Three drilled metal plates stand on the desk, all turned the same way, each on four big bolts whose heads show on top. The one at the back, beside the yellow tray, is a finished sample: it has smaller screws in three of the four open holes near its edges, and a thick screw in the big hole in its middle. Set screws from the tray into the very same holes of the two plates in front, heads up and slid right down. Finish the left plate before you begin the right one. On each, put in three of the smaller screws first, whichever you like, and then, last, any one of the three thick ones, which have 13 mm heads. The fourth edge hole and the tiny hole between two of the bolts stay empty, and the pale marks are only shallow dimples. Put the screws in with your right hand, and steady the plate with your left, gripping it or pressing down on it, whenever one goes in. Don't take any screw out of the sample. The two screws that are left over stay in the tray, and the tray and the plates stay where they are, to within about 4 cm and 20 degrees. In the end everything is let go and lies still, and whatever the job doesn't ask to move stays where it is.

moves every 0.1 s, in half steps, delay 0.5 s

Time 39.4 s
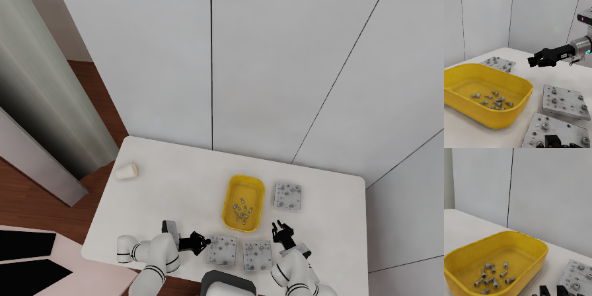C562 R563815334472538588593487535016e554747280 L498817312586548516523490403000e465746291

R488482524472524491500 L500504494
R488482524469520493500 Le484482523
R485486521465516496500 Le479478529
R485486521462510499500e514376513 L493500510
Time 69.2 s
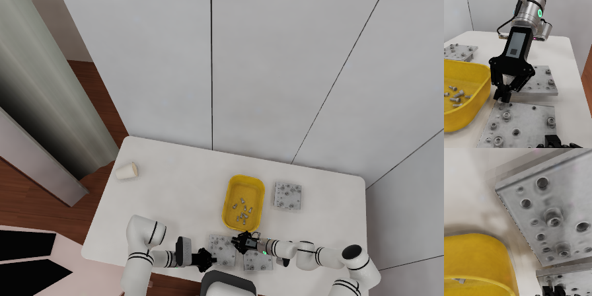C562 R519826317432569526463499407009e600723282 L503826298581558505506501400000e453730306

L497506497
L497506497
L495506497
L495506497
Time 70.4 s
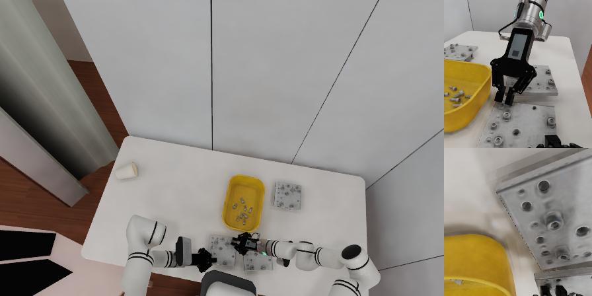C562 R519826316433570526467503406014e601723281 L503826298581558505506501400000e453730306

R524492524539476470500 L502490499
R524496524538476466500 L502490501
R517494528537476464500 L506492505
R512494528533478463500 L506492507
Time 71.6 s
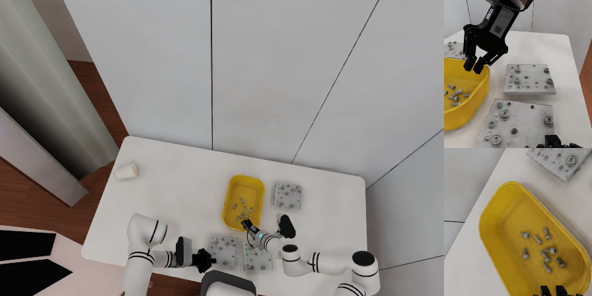C562 R531817333468579552550561439014e602723279 L502826297580559505506500400000e454729306

R495514524504468451500
R494520521504470457500
R492522515506470463500
R494522508506476471500
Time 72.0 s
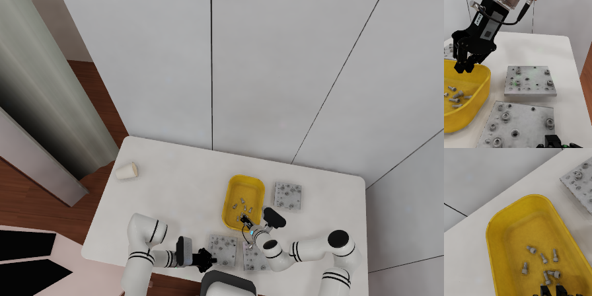C562 R534818339487582555580542456014e587716292 L503825298581559505506500400000e454729306

R492518507506482479500e450514500
R495510504503490489500e470506498
R492502500
hold
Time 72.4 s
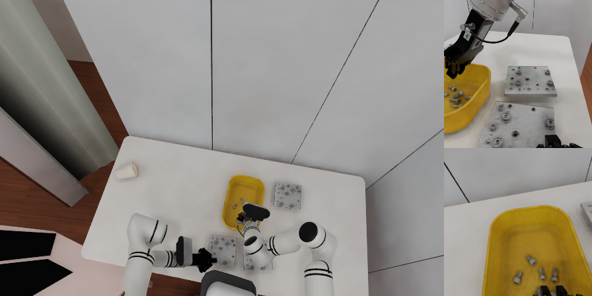C562 R535822344503581558597512478014e569714298 L503825298581559505506500400000e454729306

hold
hold
R501516516
R502532529
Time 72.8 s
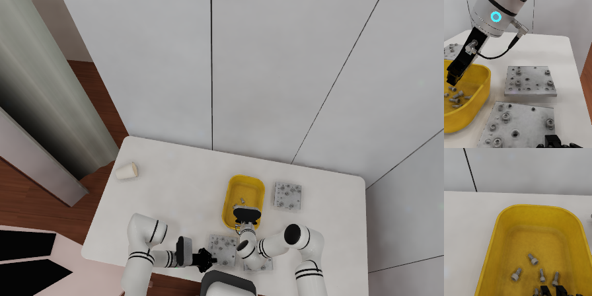C562 R534825345507579561599500489014e561717298 L503825298581559505506500400000e454729306

R503528518
R501526510
R502526514
R504524513
R500522508
R501514504
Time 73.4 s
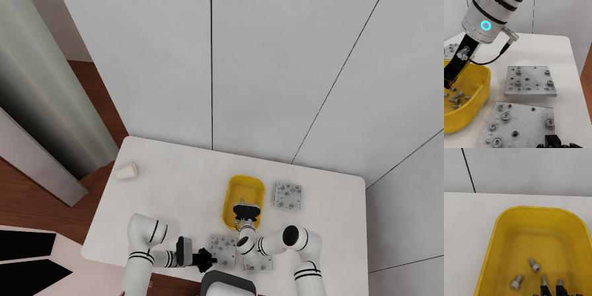C562 R535828349507579561599500488014e560719297 L503825298581559505506500400000e454729306

R501512502
R501512504
R501512504
R501512504
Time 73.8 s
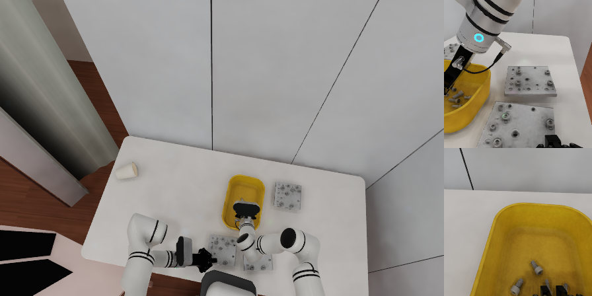C562 R535832352507579561599500489014e559722296 L503825298581559505506500400000e454729306

R501512504
R502510501
R501510498
R501506498500500500486
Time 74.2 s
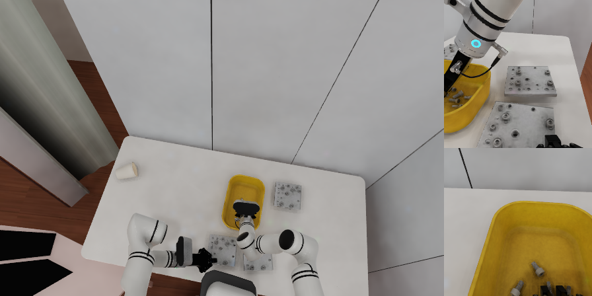C562 R535834354507579561599500488014e558724295 L503825298581559505506500400000e454729306

R499502498500500500486
R499502498500500500493
R501502498500500500493
R502500499500500500493
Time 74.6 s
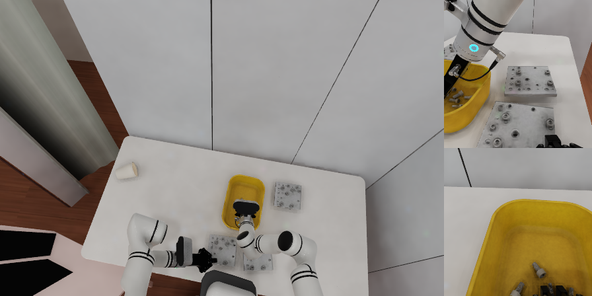C562 R535836355507579561599500488014e558726295 L503825298581559505506500400000e454729306

hold
hold
hold
hold
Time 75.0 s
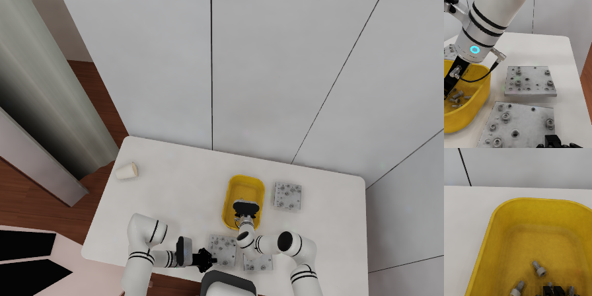C562 R535837354507579561599500488007e558726295 L503825298581559505506500400000e454729306

R500478494497504505493
R499456490496508507493
R500426485491520519493
R500412473484532530493
R504422472482538532493
R504442470481540535493
R499464463479538535493
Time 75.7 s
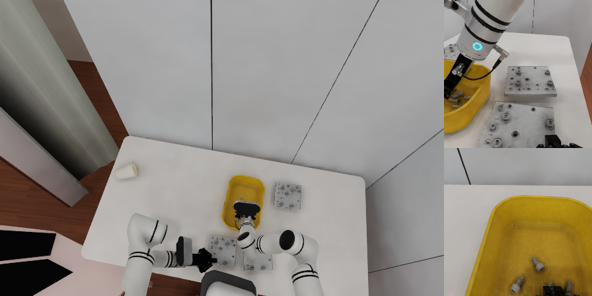C562 R535835352506580559599502487008e560723295 L503825298581559505506500400000e454729306

R499476463480540537493e555468490
R497486461478540538493
R493490460478538538493
R493494460478540538493
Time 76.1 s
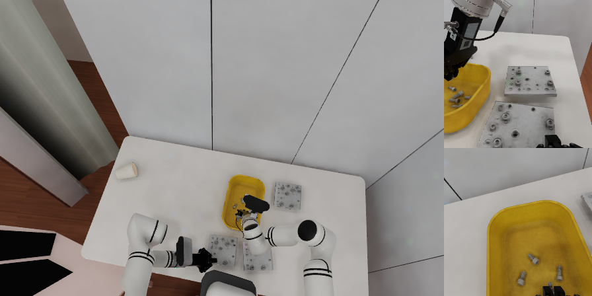C562 R533820345500588548591520464008e570709298 L503825298581559505506500400000e454729306

R496500457478540538493
R495502460478540538493
R494506458477540536493
R491506461478540538493
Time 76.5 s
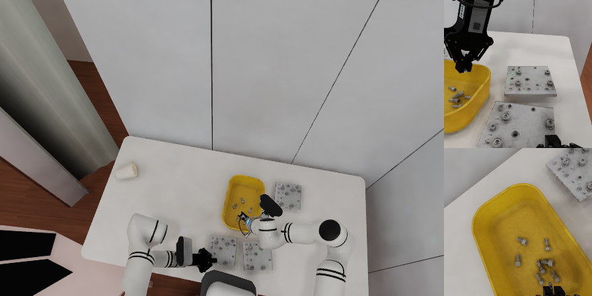C562 R531816336486593534569534436008e581704296 L503825298581559505506500400000e454729306

R490506459478540538493
R493508462476540538493
R491510463476540538493
R492516471478544538493
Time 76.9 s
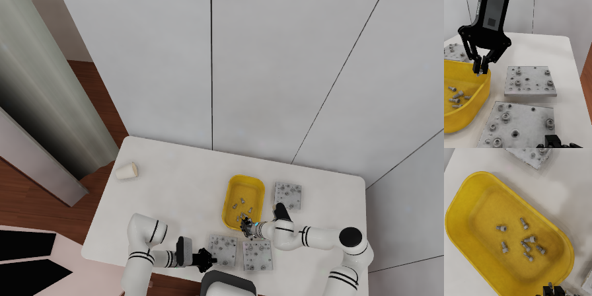C562 R529816327469592525538536415008e594706290 L503825298581559505506500400000e454729306

R489518470478540538493
R487524477479536533493 L500504500
R490534474475536530493 L498508501
R488532481481524522493 L496510499
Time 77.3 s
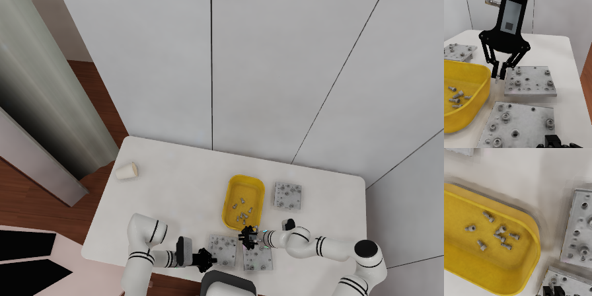C562 R526818318451585521504526404008e604713281 L503825298581559505506500400000e454729306

R489530491486518517493 L493510498
R491518496492510509493 L494508495
R494508493495504504493 L494506495
L494506495
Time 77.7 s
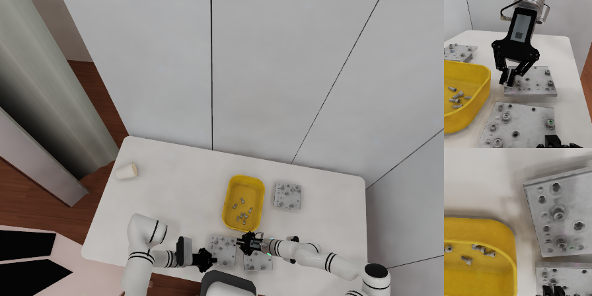C562 R524821314437574525474511404008e610726268 L503826298581559505506501400000e454729306

L495506497
L495506497
L494506495
L494506495
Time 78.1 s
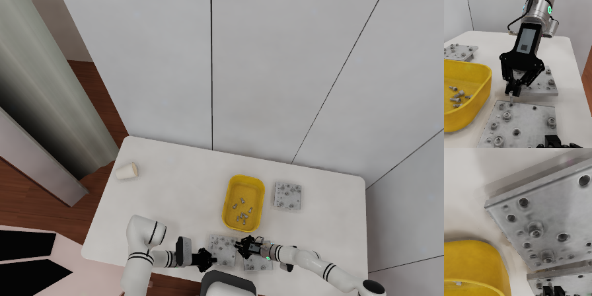C562 R522825312433569527463500407008e610736259 L503826298581558506506501400000e453730306

L495506497
L495506497
L495506497
L495506497
L495506497
L495506497
R500484500 L498502499
R500472500 L500500500
R503470503 L502498501
R503488503 L500496500
R499500502 L499494498
R498510501 L498496499
R498512501
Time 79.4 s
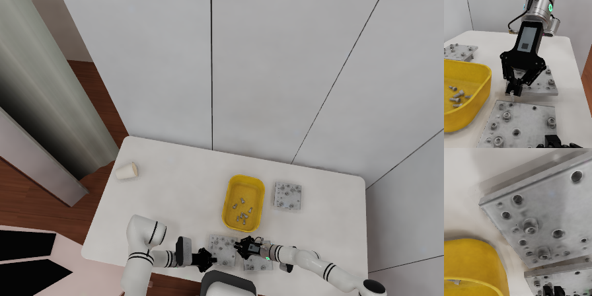C562 R522823312433569526463499407008e610736260 L503826298581558505506501400000e453730306

R499514498 L501498504
R499512498 L501500504
R499510498
R498504499 L497504503
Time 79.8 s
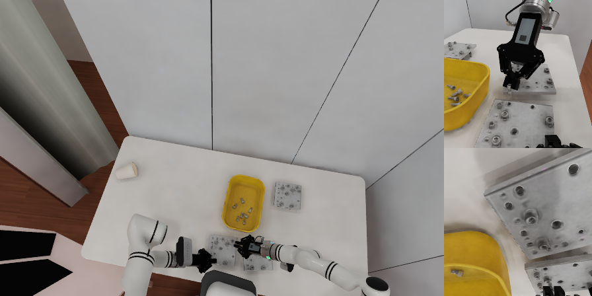C562 R522821312433569526463500407008e611733261 L502826297580559505506500400000e454729306

L494506502
L494506502
L494506502
L494506502
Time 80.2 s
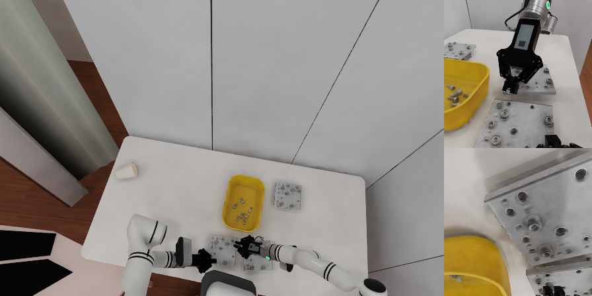C562 R522824313433569527463500407008e610735260 L502826297581559505506500400000e453730306

L494506502
L494506502
L494506502
L494506502
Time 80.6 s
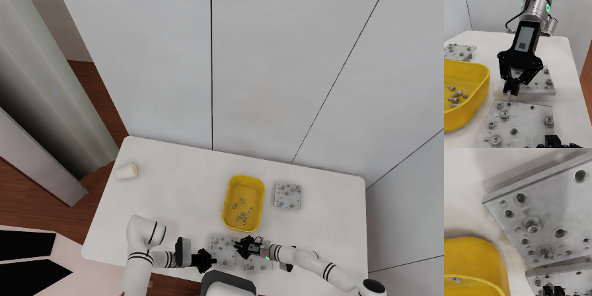C562 R522824312433569527463500407008e610736260 L502826297581558505506500400000e453730306

L494506502
L494506502
L494506502
L494506502
L494506502
L494506502
R502506499 L494506502
R502510499 L494506502
R501508498 L494506502
R501504498 L494506502
R502504499 L494506502
R502504499 L494506502
R500504500 L494506502
L494506502
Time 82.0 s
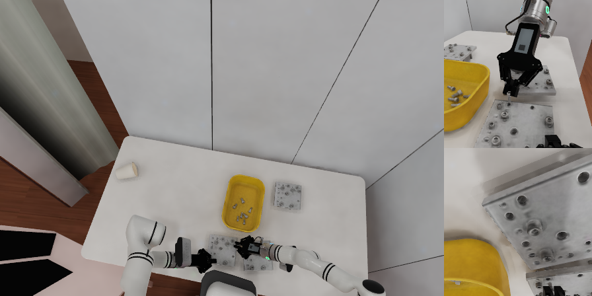C562 R522825312433569527463500407008e609737260 L502826297581558505506500400000e453730306

R502502499 L494506502
R502502499 L494506502
R502504499 L494506502
L494506502
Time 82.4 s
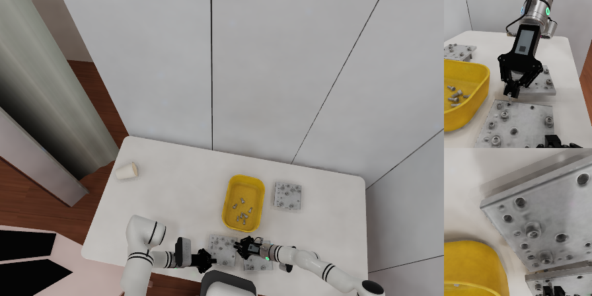C562 R522826312433569526463500407008e609737259 L502826297581558505506500400000e453730306

L494506502
R500502500 L494506502
L494506502
R502504499 L494506502
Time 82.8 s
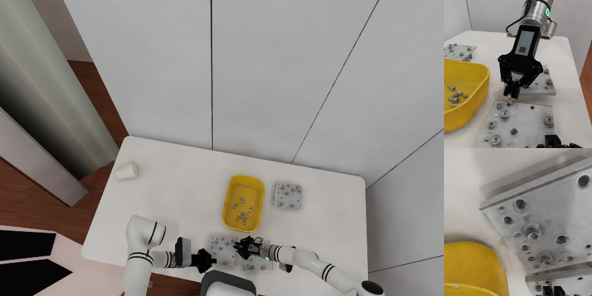C562 R522826312433569527463500407008e609738259 L502826297581558505506500400000e453730306

R502506499 L494506502
R502508499 L494506502
R501510498 L494506502
R503510497 L494506502
L494506502
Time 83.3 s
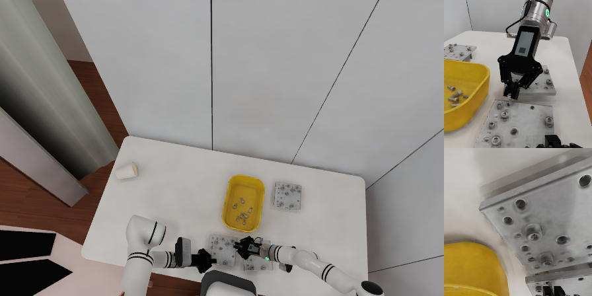C562 R522826312433569527463500407008e609738259 L502826297581558505506500400000e453730306

L494506502
L494506502
L494506502
L494506502
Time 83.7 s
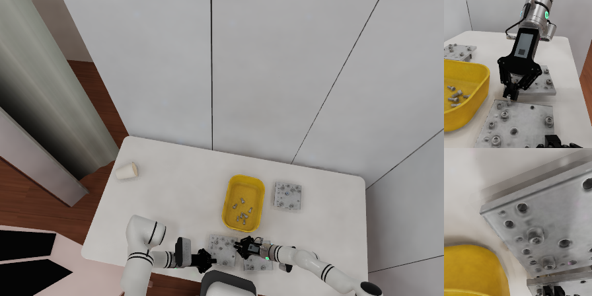C562 R522827313433569527463500407008e608739258 L502826297581558505506500400000e453730306

L494506502
L494506502
L494506502
L494506502
L494506502
L494506502
L494506502
L494506502
L494506502
R499500498500500500514 L494506502
R499500498500500500505 L494506502
L494506502
R502498508 L494506502
R502498506 L494506502
R502500506 L494506502
L494506502
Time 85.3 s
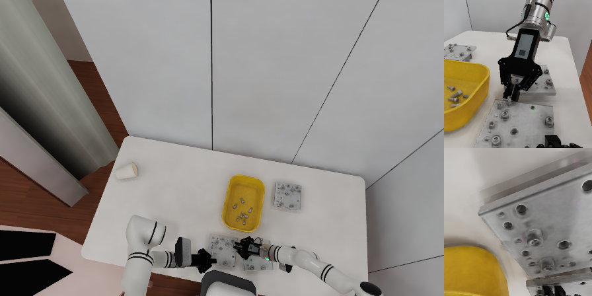C562 R522828312433569526463500407012e608739258 L502826297581558505506500400000e453730306

L494506502
L494506502
R504488499507492494500 L494506502
R510478497513484488500 L494506502
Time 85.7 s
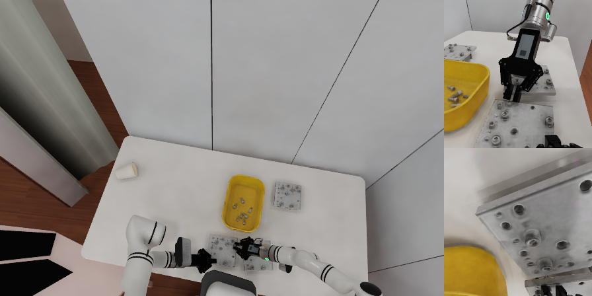C562 R522828312433569526463500407012e608739258 L502826297581558505506500400000e453730306

R516470512522472481500 L494506502
R522470525526466476500 L494506502
R522474533528462473506 L498502501
R521478538529460473506 L502498501
R520482540529460473500 L503494503
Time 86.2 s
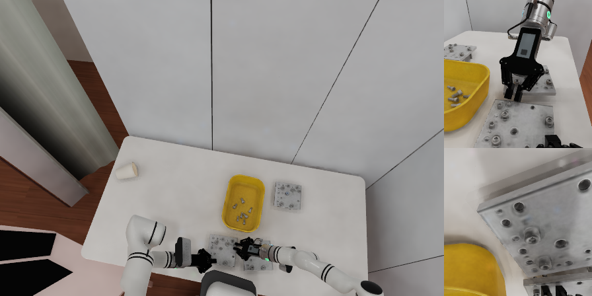C562 R522827311434570526467503406012e609737260 L502826297581558505506500400000e453730306

R518484539527460471500 L504490505
R517486543527460471500 L504490507
R517488545529460473500 L505492509
R517490545529462473500 L504494507
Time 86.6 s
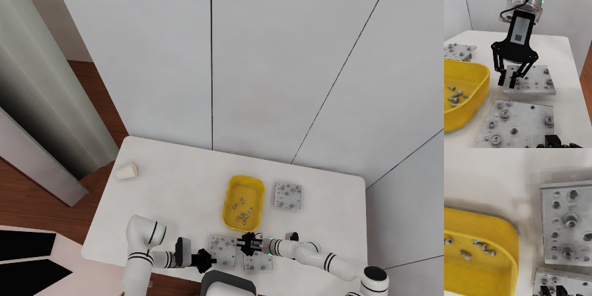C562 R525822315440577523492523403016e610727269 L502826297581558505506500400000e453730306

R517490545527460471500 L504494505
R517488549529460471500 L506494505
R516492547528462473500 L506494505
R512494542528460473500 L503494503
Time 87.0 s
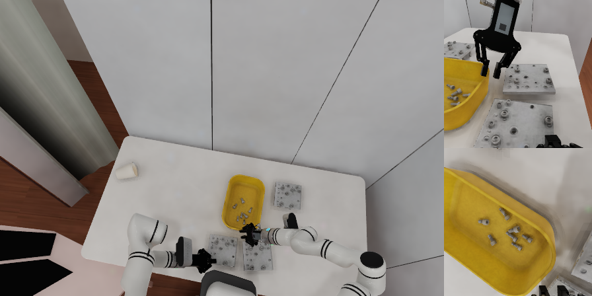C562 R529819323449583523526540412018e606719277 L502826297580560504505500400000e454729306

R510496543528462473500 L501496504
R510498541528460473500
R510498541528460473500
R507500538528462473500
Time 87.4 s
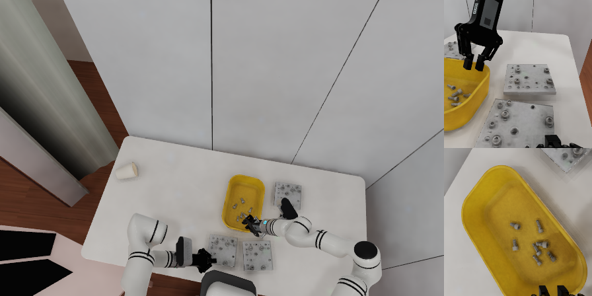C562 R533817332459587528558548434018e602714283 L502826297580559505506500400000e454729306

R502502537528460473500
R503508532528460473500
R503510530528462473500
R501516525528462473500
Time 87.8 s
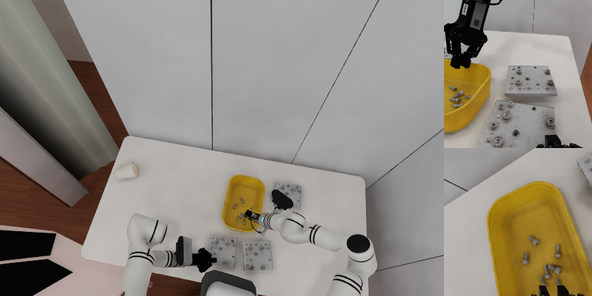C562 R536817341468588535582544464018e597711287 L503825298581559505506500400000e454729306

R502522520528460473500
R500526513524464474500e487530500
R498526509520470477500e487530500
R492520509518474482500
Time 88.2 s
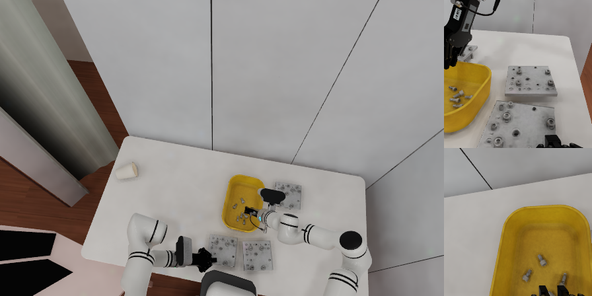C562 R537817348474586544595531497018e594712289 L503825298581559505506500400000e454729306

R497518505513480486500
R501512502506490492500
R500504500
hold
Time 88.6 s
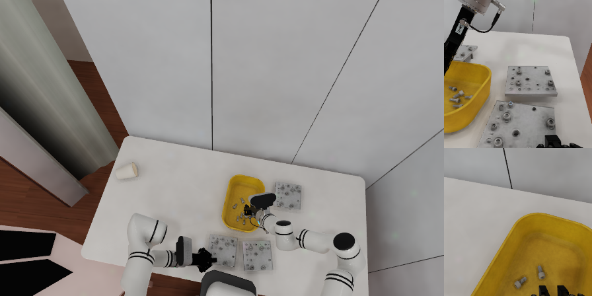C562 R537821353477581554596510527018e592718289 L503825298581559505506500400000e454729306

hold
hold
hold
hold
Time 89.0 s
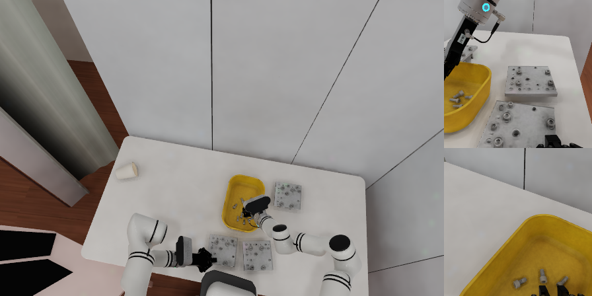C562 R536824354476579557592500538018e591722289 L503825298581559505506500400000e454729306

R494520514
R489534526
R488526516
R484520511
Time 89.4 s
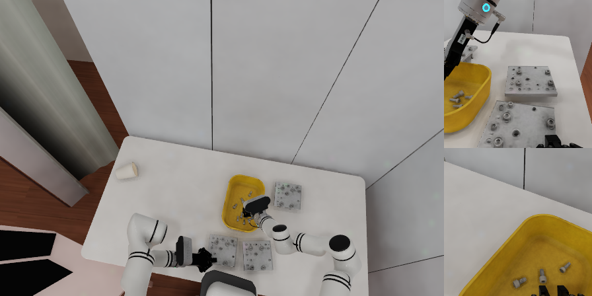C562 R536824354477579557592500538018e590722289 L503825298581559505506500400000e454729306

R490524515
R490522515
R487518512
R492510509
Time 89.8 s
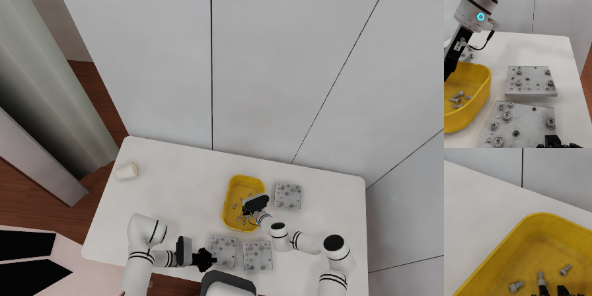C562 R536828357477579557593499538018e587725289 L503825298581559505506500400000e454729306

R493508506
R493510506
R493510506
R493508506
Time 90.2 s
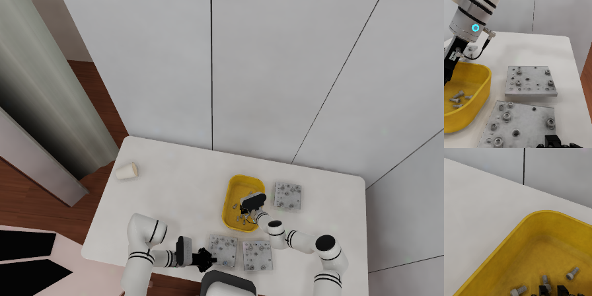C562 R534833360477579557593499538018e583728290 L503825298581559505506500400000e454729306

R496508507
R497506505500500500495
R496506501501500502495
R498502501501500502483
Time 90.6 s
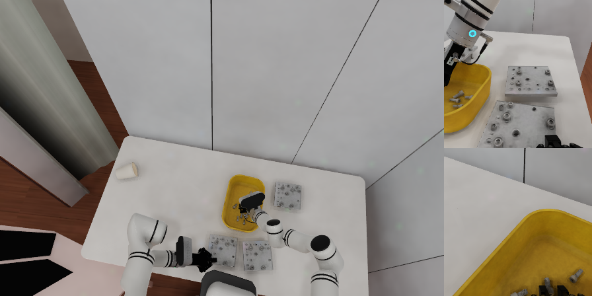C562 R534835361477579557593499538018e580729290 L503825298581559505506500400000e454729306

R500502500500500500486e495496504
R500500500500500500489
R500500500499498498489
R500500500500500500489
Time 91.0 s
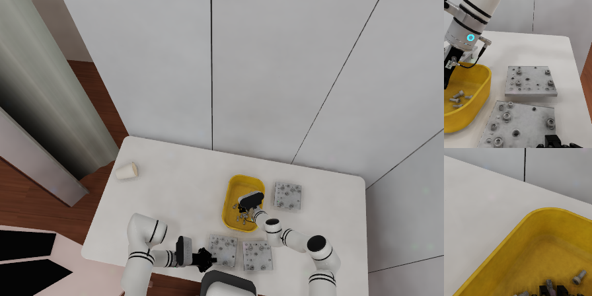C562 R533836362477579557592500538015e578730290 L503825298581559505506500400000e454729306

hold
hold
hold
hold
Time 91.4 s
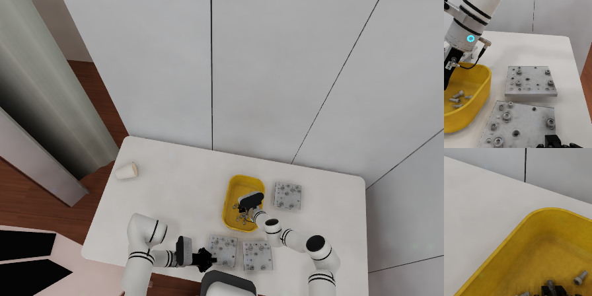C562 R533837362477579557592500538011e578730290 L503825298581559505506500400000e454729306

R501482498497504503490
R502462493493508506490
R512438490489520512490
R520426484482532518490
